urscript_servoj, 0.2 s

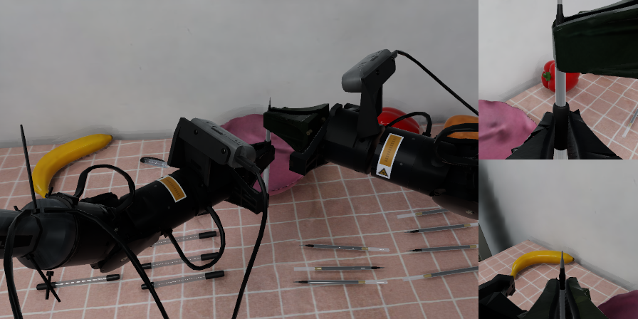R joints 22 104 -54 -45 -50 39, 409 -4 233, 58 81 -9, 79 -58 -18, 4. L joints -23 106 -48 34 -49 -26, 401 14 184, 64 -75 -17, -75 -66 8, 9. Camera 22 23 557, 70 4 -71, -1 -100 -7
servoj([0.3864, 1.8108, -0.9470, -0.7770, -0.8706, 0.6890]) # right
rq_move(245) # right
servoj([-0.4044, 1.8451, -0.8410, 0.5899, -0.8609, -0.4493]) # left
rq_move(233) # left

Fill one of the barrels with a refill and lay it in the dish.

servoj([0.3956, 1.8325, -0.9194, -0.7125, -0.9286, 0.6378]) # right
rq_move(255) # right
servoj([-0.4047, 1.8435, -0.8400, 0.5914, -0.8459, -0.4527]) # left
rq_move(243) # left
